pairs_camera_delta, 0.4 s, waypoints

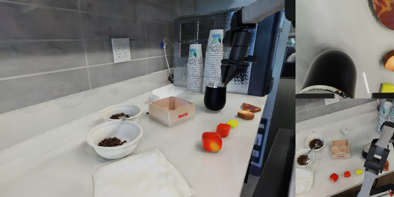R 304 -64 658, -16 95 26, 61 30 -73, 8. Camera 280, -4 -95 -31

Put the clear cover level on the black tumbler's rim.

position x=+1 y=+1 z=+0 rotation rx=-0.4 ry=-0.2 rz=+0.4 grip=+14
